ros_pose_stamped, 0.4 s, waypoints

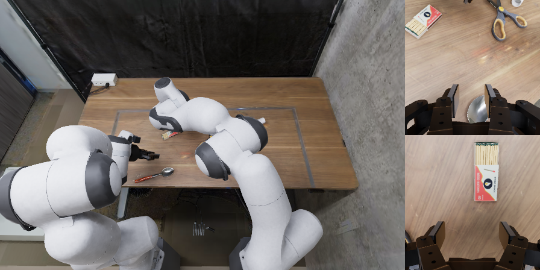R 602 123 84, 4 -10 -99, 89 46 -1, 62. L 407 227 124, 30 -58 -76, -51 -77 38, 30. Camera -97 -27 1106, 53 2 -85, 1 -100 -2
right_pose: {position: {x: 0.6017, y: 0.1234, z: 0.0838}, orientation: {x: 0.520, y: 0.853, z: -0.032, w: 0.042}}
right_gripper: {position: 0.0622}
left_pose: {position: {x: 0.4071, y: 0.2273, z: 0.1237}, orientation: {x: 0.912, y: -0.216, z: 0.228, w: 0.264}}
left_gripper: {position: 0.0301}

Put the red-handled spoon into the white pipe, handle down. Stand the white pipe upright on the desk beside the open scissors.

right_pose: {position: {x: 0.5834, y: -0.0268, z: 0.0912}, orientation: {x: 0.515, y: 0.814, z: -0.149, w: 0.223}}
left_pose: {position: {x: 0.3831, y: 0.2243, z: 0.1126}, orientation: {x: 0.899, y: -0.394, z: 0.151, w: 0.120}}
left_gripper: {position: 0.0302}
